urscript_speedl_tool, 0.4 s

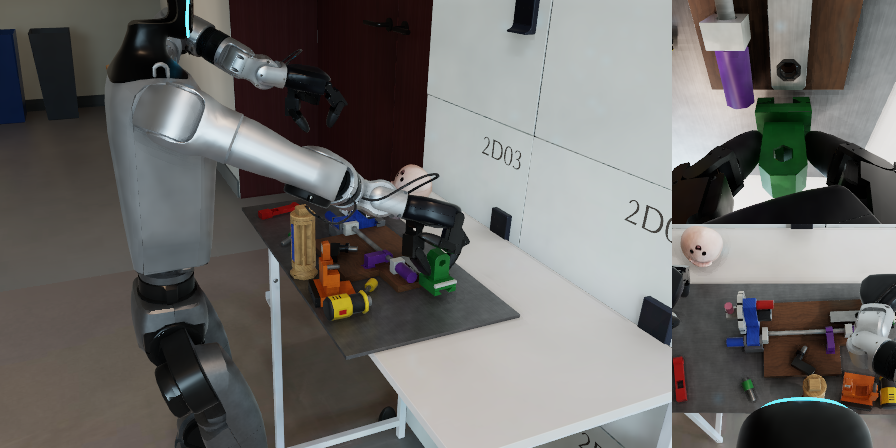R 166 463 881, 11 97 -24, 91 0 42, 26, tips -15 68 127, -16 104 125, -50 44 59. L -32 315 1206, 16 99 1, 98 -16 12, 35, tips 10 61 124, 12 104 130, 46 41 54. Camera 514, 0 40 92, 100 -1 0

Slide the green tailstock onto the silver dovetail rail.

speedl(in_tool([0.012, 0.002, 0.002, 0.00, 0.00, 0.00]), a=5) # right
rq_move(255) # right
set_thumb([0.000, 0.000, 0.000]) # right
set_index([0.000, 0.000, 0.000]) # right
set_middle([0.000, 0.000, 0.000]) # right
speedl(in_tool([0.000, 0.000, 0.000, 0.00, 0.00, 0.00]), a=5) # left
rq_move(148) # left
set_thumb([0.000, 0.000, 0.000]) # left
set_index([0.000, 0.000, 0.000]) # left
set_middle([0.000, 0.000, 0.000]) # left
